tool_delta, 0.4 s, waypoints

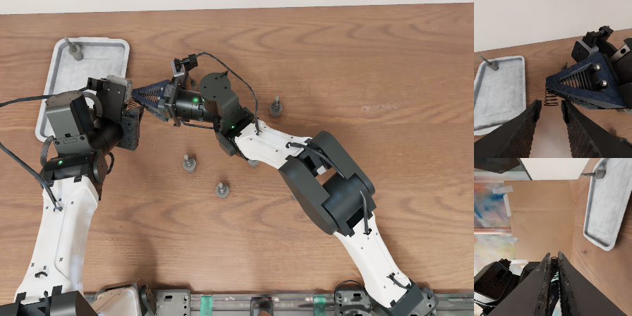R -225 715 384, -98 -1 20, -1 100 0, 14. L -238 715 352, 21 62 76, 96 0 -26, 27. Camera 895, -3 94 33, 100 3 0

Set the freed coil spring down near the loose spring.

R500500500500500500494 L506499501500501501481
